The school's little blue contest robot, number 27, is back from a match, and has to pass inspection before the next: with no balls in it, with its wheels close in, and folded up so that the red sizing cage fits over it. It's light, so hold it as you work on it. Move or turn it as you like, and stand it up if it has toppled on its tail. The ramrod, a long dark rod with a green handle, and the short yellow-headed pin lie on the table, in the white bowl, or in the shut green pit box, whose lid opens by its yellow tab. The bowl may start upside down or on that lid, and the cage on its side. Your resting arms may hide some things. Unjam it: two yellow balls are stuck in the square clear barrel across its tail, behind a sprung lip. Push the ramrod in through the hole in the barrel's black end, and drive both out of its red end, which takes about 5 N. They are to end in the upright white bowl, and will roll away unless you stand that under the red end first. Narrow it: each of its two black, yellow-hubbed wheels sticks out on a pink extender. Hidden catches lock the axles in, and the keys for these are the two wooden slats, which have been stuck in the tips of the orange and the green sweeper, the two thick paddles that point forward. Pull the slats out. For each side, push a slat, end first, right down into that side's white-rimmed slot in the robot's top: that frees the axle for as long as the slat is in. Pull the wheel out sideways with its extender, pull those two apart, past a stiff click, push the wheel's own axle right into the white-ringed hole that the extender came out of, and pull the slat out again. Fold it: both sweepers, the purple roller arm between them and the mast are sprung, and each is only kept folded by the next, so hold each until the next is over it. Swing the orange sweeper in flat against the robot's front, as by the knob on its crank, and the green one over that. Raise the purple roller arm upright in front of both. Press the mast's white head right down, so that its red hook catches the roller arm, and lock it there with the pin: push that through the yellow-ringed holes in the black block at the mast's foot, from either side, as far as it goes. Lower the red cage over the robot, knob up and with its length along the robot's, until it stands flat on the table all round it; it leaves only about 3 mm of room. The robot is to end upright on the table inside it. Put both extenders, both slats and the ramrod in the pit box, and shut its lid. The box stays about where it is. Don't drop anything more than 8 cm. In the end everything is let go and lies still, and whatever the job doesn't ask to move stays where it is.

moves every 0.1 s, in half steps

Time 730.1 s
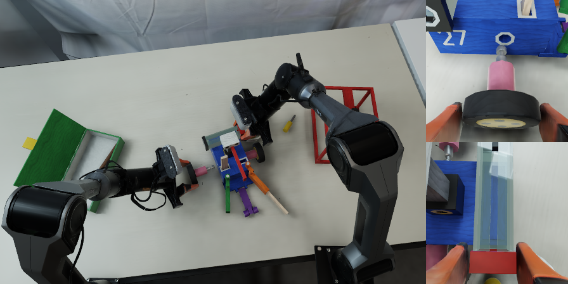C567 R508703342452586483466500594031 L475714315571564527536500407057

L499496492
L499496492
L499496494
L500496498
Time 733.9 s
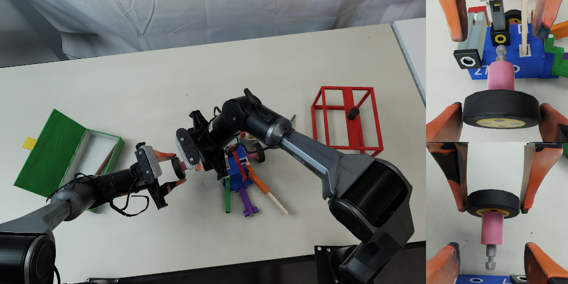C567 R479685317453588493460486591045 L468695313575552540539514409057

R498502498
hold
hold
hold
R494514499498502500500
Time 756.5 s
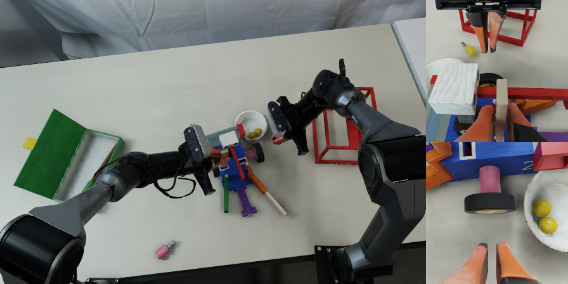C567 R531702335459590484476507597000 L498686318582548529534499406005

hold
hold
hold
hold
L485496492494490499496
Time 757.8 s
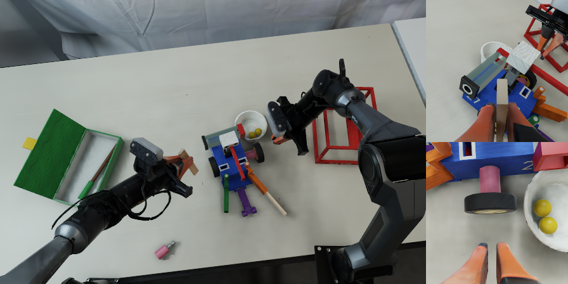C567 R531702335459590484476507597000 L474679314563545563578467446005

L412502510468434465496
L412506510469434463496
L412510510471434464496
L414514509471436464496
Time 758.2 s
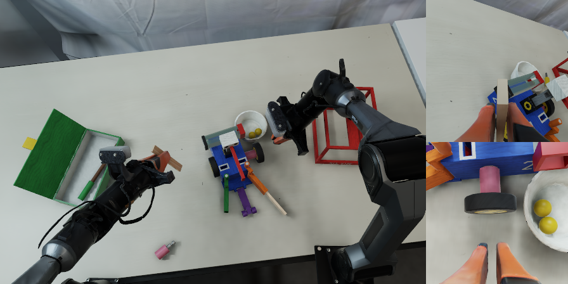C567 R531702335459590484476507597000 L460678317546545577582446483005

L414518509471436462496
L416522507469438460496
L417526503469438460496
L419528501469440458496
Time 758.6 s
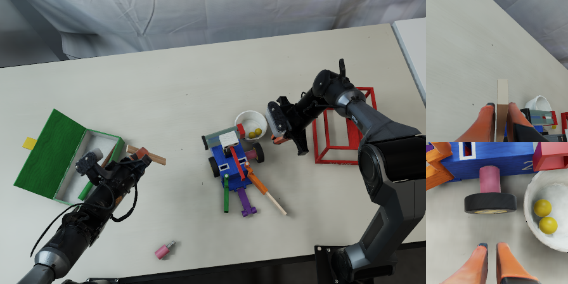C567 R531702335459590484476507597000 L447679319527549583568429520005

L424532498469440458496
L428534496471440458496
L430536495471440458496
L434534493472440456496
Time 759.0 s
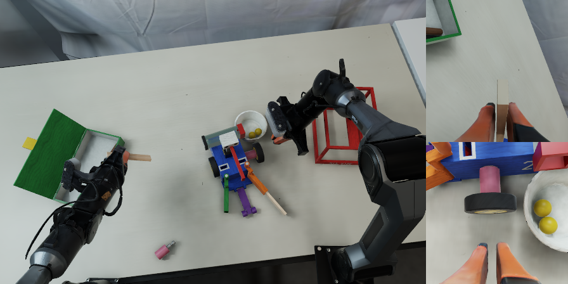C567 R531702335459590484476507597000 L435684318511557581537422550005

L438534494472442456496
L444538494472444454496
L446542493472444454496
L451542491474444454496
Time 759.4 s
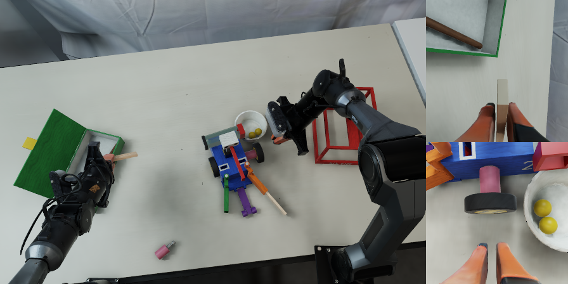C567 R531702335459590484476507597000 L425688317500567575497425567005

L455542490474444452496
L459542490474444452496
L461542491474444450496
L465542491477444448496
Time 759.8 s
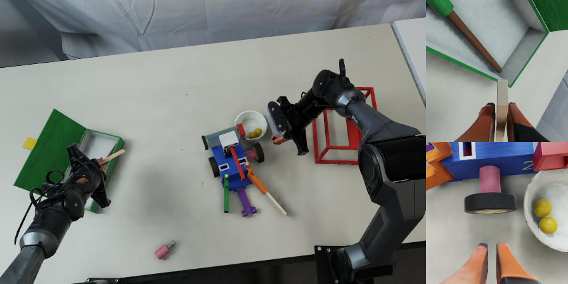C567 R531702335459590484476507597000 L417693316496576565456440567005

L469542492477446448496
L473542494479446449496
L473540494479446449496
L472538496481446447496
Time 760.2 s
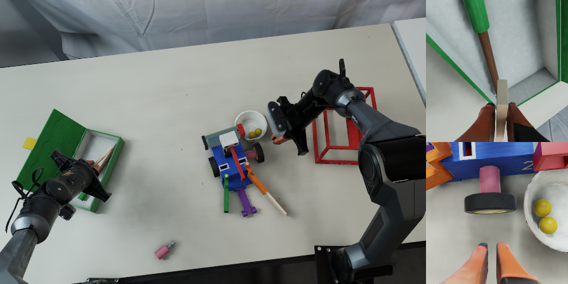C567 R531702335459590484476507597000 L411698316498583556423463552005

L474538497481446445496
L476536501483448445496
L478534501485448448496
L486528500489464462496
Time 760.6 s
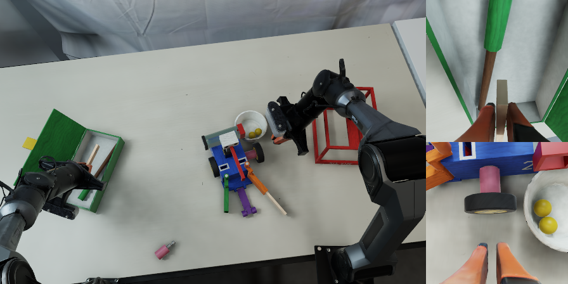C567 R531702335459590484476507597000 L406702317505586550404490528005

L496524499491478475496
L504540499494492485496
L508558497495496489496
L506560497497500496496
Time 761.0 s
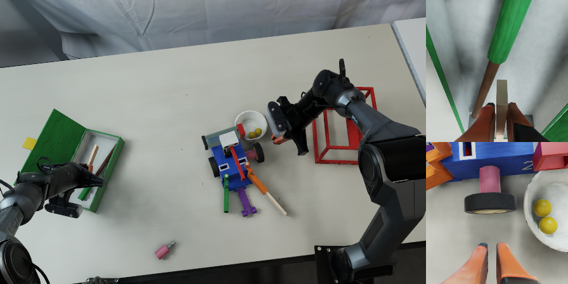C567 R531702335459590484476507597000 L406707317510587549402499521005

L505556495
L503538492
L505524491
L505518491
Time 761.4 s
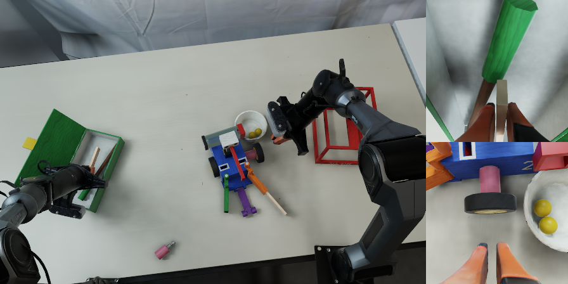C567 R531702335459590484476507597000 L405711318508586550402498520005

L508516489
L506516489
L508516489
L505514491
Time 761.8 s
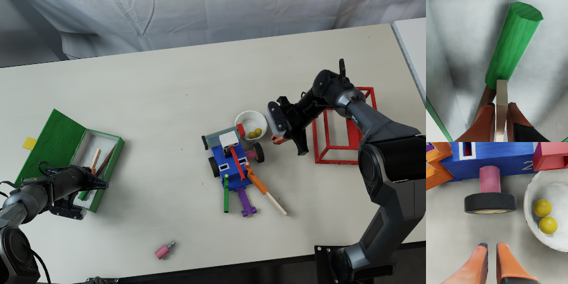C567 R531702335459590484476507597000 L405713317509587548402499520005

L503508494
L500504498
hold
hold
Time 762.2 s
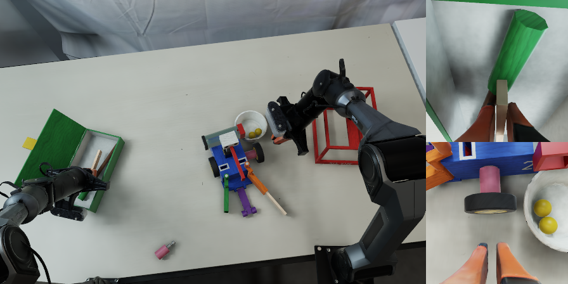C567 R531702335459590484476507597000 L406713316509587548402499521005

L500500500500500500514
L500500500500500500513
L500500500500500498509
hold
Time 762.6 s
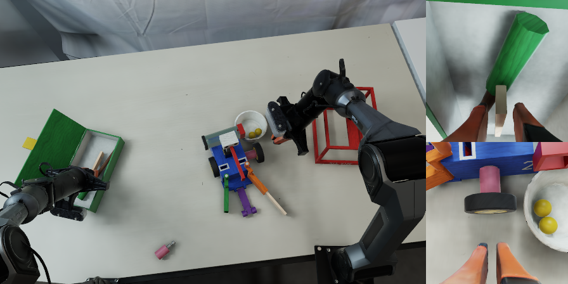C567 R531702335459590484476507597000 L405713316509587548402499520017

hold
hold
L504476501
L502452500
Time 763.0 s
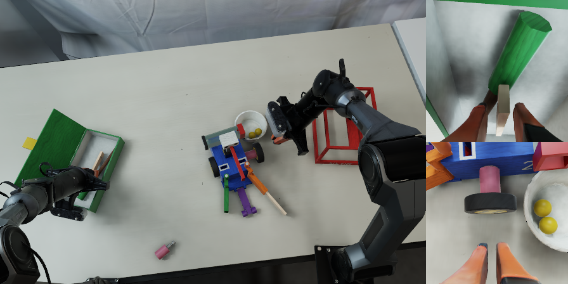C567 R531702335459590484476507597000 L406712316510588547402500520017

L502448500500502500526
L499454504502504502526
L518456502505524509513
L538450501509544511500
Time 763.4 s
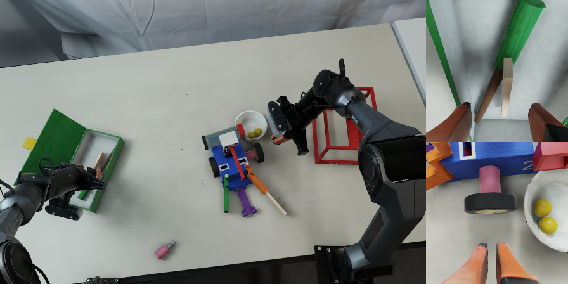C567 R531702335459590484476507597000 L407706316512588547403499526043

L553446493510564515500
L564448486510574517500
L566454477508580519500
L565462468506580519500
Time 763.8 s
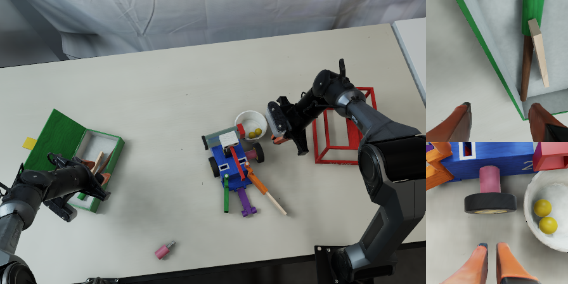C567 R531702335459590484476507597000 L418700312524587543421492561043

L560470462502580518500
L558478455500580518500
L555486451500580518500
L551490448498580516500
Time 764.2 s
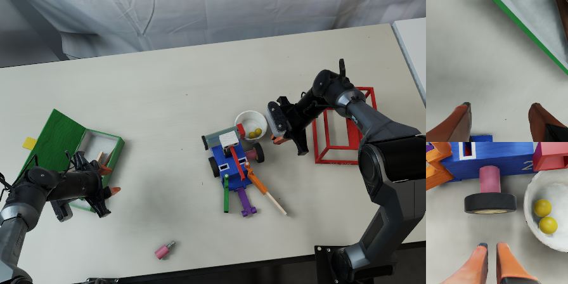C567 R531702335459590484476507597000 L428698305534590528456489589043

L548496446498580514500
L546500444496580514500
L542502445498580512500
L538504445496580512500
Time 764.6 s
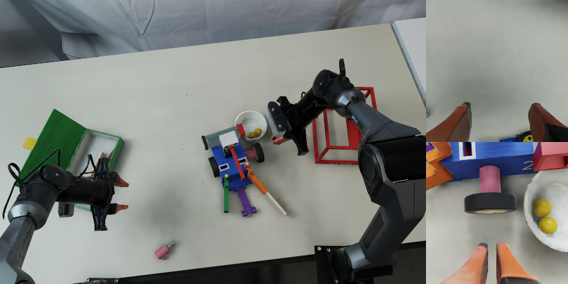C567 R531702335459590484476507597000 L436699295538592509499491600043

L536506446497582510500
L534510446497582510500
L529512449499580510500
L527512451499580510500
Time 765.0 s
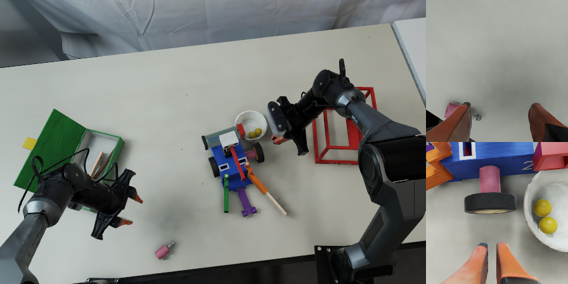C567 R531702335459590484476507597000 L442700286534594491542493590043

L523512453499580508500
L522512455499580508500
L520512458501580508500
L518512460501580508500
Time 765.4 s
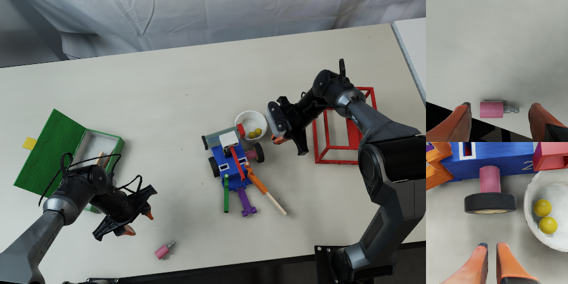C567 R531702335459590484476507597000 L446703279524594478577495563043

L515510464503580506500
L514510468503580506500
L514508472505580505500
L514508474507580505500
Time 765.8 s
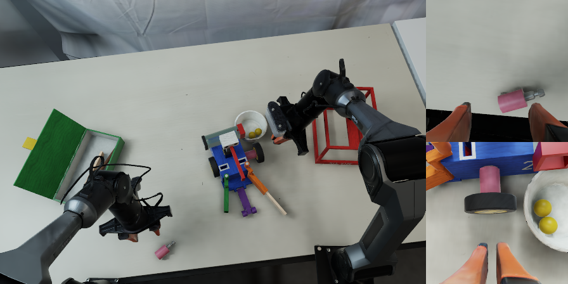C567 R531702335459590484476507597000 L449704273511595471597496523043

L515506478507580505500
L515506480509580505500
L518504484510580503500
L520504489512580502500
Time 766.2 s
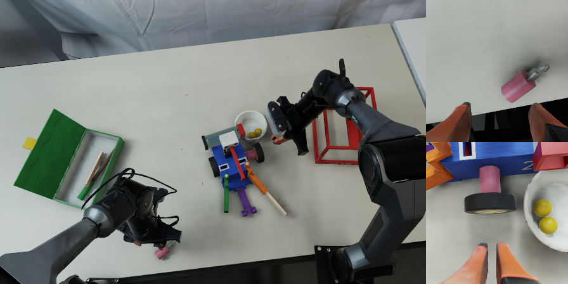C567 R531702335459590484476507597000 L452705268496596472598498479043

L523502493512578500500
L527502496514578498500
L529500498514574498500
L530498500515568496500
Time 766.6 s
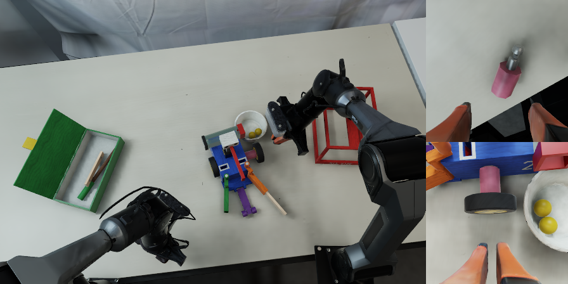C567 R531702335459590484476507597000 L455706265486597480580499440043

L526496503513554496500
L524494505513542496500
L517494510511524495500
L515494512509514495500
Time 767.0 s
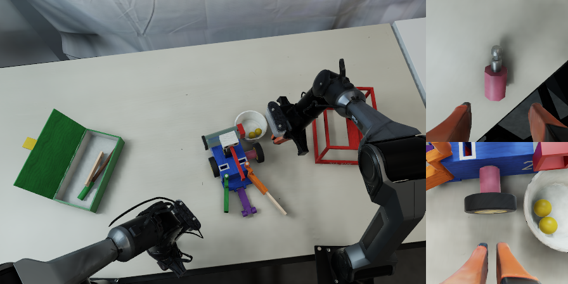C567 R531702335459590484476507597000 L457707264483597485566500425043

L510494513507506495500
L510492513507504495500
L510492513507504495500
L510492513506504497500
